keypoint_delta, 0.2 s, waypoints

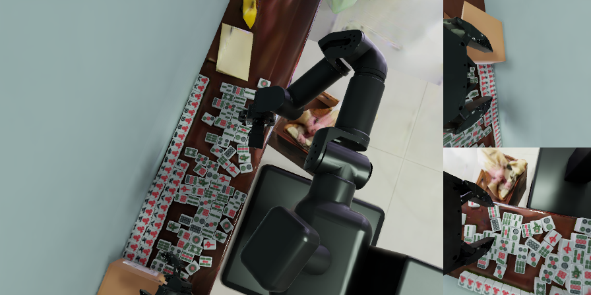R 129 1421 319, 1 100 1, -99 0 15, 58. L -225 1221 -186, -72 57 40, 49 -1 87, 82. Camera 1489, 0 99 15, 100 0 0

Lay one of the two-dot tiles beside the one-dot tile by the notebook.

R491500463504500499494501493
